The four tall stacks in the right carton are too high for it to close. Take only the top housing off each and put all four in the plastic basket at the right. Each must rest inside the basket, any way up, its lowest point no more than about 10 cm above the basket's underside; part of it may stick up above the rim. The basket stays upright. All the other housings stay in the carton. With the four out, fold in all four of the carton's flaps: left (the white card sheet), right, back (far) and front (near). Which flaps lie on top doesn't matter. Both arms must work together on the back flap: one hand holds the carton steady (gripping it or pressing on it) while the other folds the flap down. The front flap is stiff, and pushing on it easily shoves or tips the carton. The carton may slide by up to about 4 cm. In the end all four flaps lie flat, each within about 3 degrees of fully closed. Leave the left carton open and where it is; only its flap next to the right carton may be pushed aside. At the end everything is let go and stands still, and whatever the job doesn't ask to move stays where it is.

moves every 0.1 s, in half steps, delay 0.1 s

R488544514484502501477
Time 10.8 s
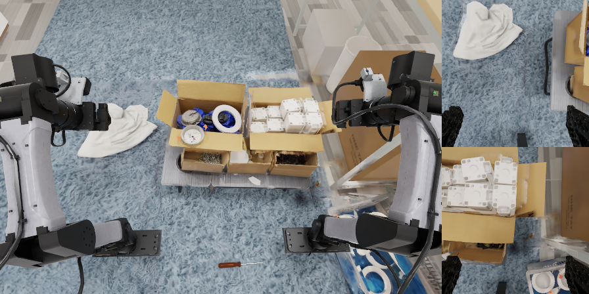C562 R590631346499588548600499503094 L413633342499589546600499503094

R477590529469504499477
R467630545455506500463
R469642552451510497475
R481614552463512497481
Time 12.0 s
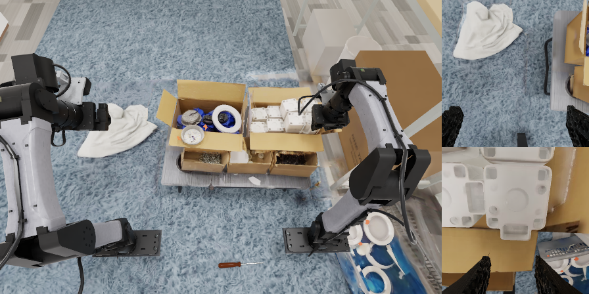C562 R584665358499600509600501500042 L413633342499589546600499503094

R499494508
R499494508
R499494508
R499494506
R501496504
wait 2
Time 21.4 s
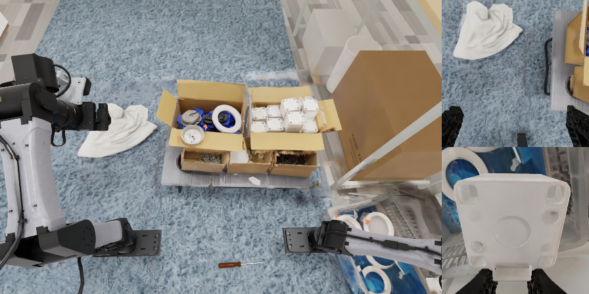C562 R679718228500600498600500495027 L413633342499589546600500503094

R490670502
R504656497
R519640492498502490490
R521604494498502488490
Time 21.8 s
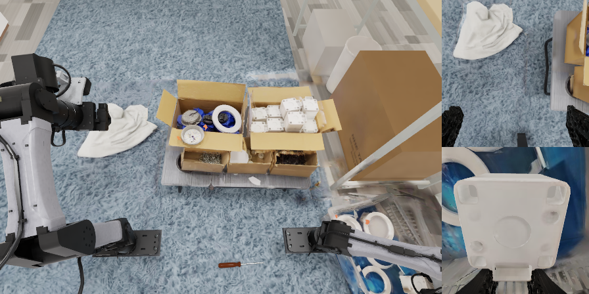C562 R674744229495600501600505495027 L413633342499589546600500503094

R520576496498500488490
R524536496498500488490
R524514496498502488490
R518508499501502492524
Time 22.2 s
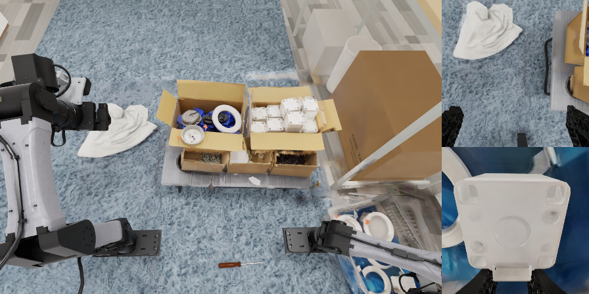C562 R675753228497600499600503495027 L413633342499589546600500503094

R513506502501500494524
R509506503501500496517
R507508503
R507506503
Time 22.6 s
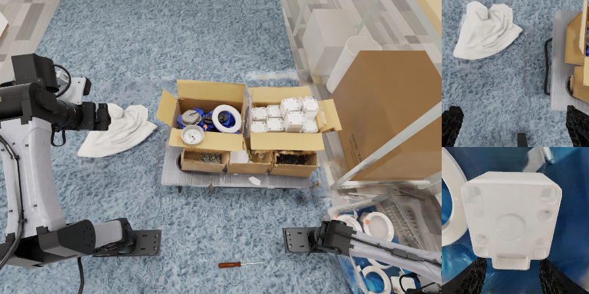C562 R676753228498600499600502495050 L413633342499589546600500503094

R507506503
R507450505
R507392505
R505338505
R505296505
R484294523
R459310544505498505500
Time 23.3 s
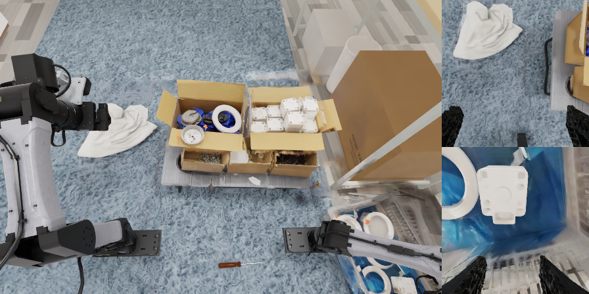C562 R679728227503600497600497495050 L413633342499589546600500503094

R424344577508490509500
R397370602508482511500
R375400630508476511500
R377416638506474509500
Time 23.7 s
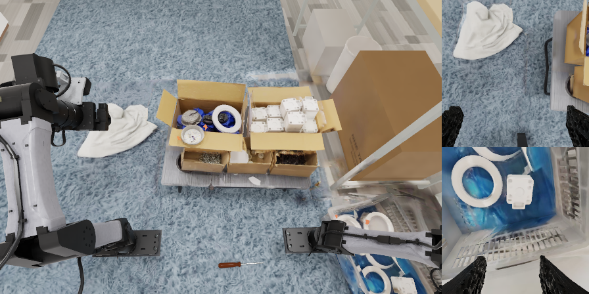C562 R667706238501600498600499501050 L413633342499589546600500503094

R378424636505474505500
R381426631503474504500
R379428628503476504500
R377430628503478504500
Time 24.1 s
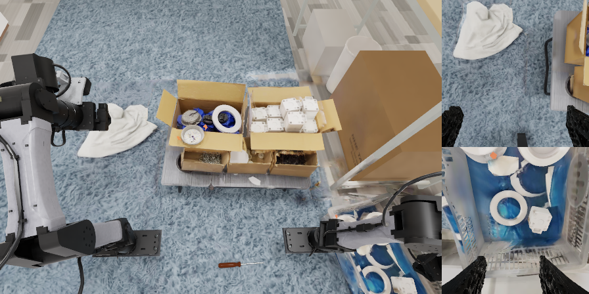C562 R651693258502600498598498518050 L413633342499589546600500503094

R370434625503482506500
R366436622503486508500
R363434618504490509500
R362434614504494511500
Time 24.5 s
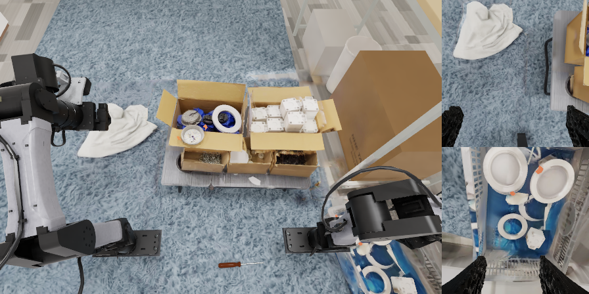C562 R635681280506600500594494535050 L413633342499589546600500503094

R361430609504502511500
R364422604506510509500
R372416600509518504500
R374418600511526502500
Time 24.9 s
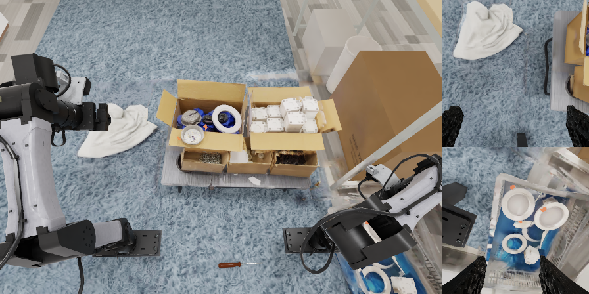C562 R616670300505600503589494546050 L413633342499589546600500503094

R370434599513532506500
R370446599516538509500
R382460609516546511507
R394470623515552514507
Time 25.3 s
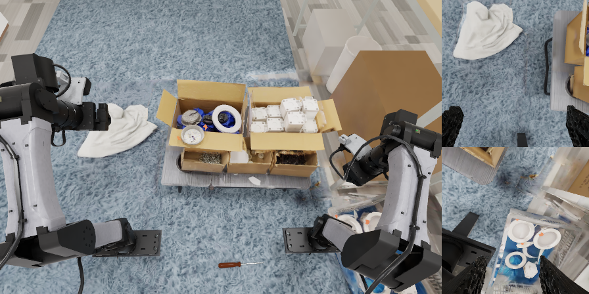C562 R595661318504599510589492545053 L413633342499589546600500503094

R410478640513558514514
R421480657514560512511
R427480668516558511516
R426480674520556511511
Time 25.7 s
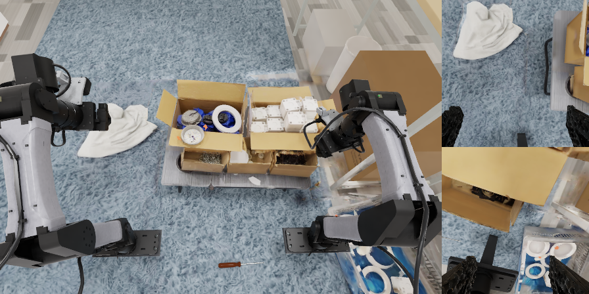C562 R581660340501600507596497527071 L413633342499589546600500503094

R432488665518550511514
R436494654514546512508
R454514618505534507500
R469530585499524504500
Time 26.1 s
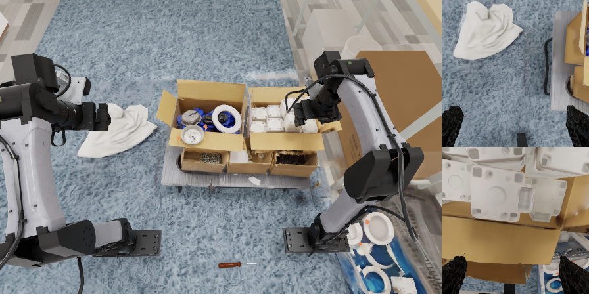C562 R572661365500599511600499507084 L413633342499589546600500503094

R480532544496514503500
R486522525496510503500
R486504515502506502500
R486494513504506501500
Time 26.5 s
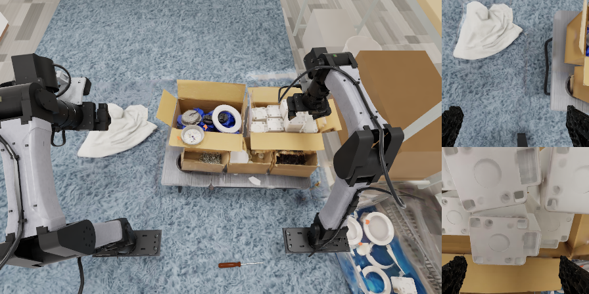C562 R571666369500600506600500503084 L413633342499589546600500503094

R488492510504504501500
R488492510504504501500
R487494508
R489496506
